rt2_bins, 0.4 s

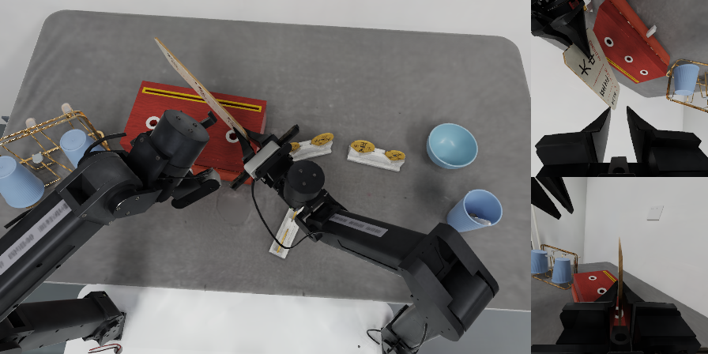R 365 48 223, 71 70 1, 69 -70 20, 5. L 311 152 320, 77 10 -62, -41 83 -38, 25. Camera -1 -8 876, 38 0 -92, 5 -100 2

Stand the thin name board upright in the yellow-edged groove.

0 169 134 125 144 148 169 255 128 128 128 128 128 128 181
